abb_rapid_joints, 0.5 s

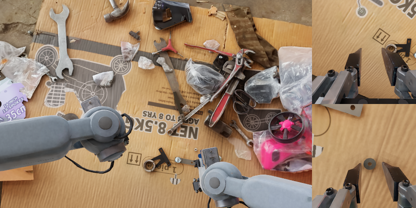R joints -40 53 -60 94 99 -23 54, 173 -106 15, 0 3 -100, 24 -97 -3, 31. L joints 19 -37 59 -119 -139 -12 -74, 248 167 200, 0 3 -100, 50 -87 -3, 28. Camera 126 42 1218, 24 2 -97, 6 -100 0
T_ROB_R: MoveAbsJ [-40.5,53.2,-59.8,93.7,99.2,-23.2,54.2], vmax, fine, tool0;
T_ROB_R: g_MoveTo 30.5;
T_ROB_L: MoveAbsJ [19.1,-36.5,58.7,-118.8,-138.9,-12.2,-74.4], vmax, fine, tool0;
T_ROB_L: g_MoveTo 28.0;

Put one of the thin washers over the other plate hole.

T_ROB_R: MoveAbsJ [-40.2,53.5,-60.3,93.3,99.0,-23.2,54.0], vmax, fine, tool0;
T_ROB_R: g_MoveTo 9.5;
T_ROB_L: g_MoveTo 27.9;
